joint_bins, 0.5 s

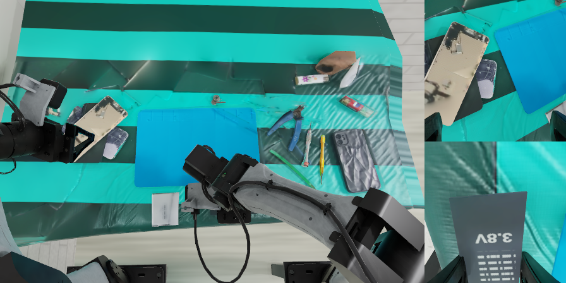R joints 52 98 53 -47 0 -38, 164 -19 16, -2 -1 -100, 100 0 -2, 41. L joints 30 84 69 -66 33 46, 286 294 170, 39 -40 -83, -36 -90 26, 83. Camera 53 27 814, 31 -1 -95, -2 -100 0

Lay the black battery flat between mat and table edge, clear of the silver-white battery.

128 128 128 128 128 128 0 128 128 128 128 128 128 217
